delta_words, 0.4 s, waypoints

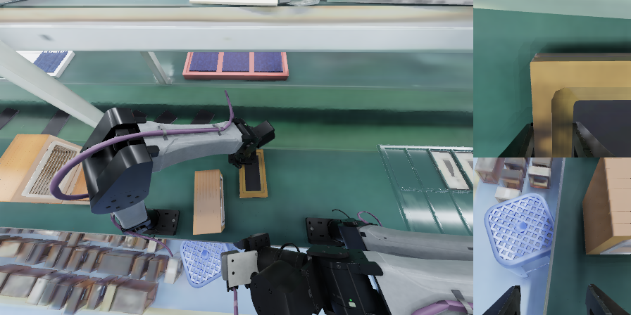R -3 432 -119, -66 75 -6, -8 0 100, 40. L 11 535 191, 0 99 12, 100 0 2, 22. Camera 568, -2 94 35, 100 2 0

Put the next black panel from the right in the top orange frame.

R right 0 tipaway 0 open 1 L right 0 ccw 1 open 68
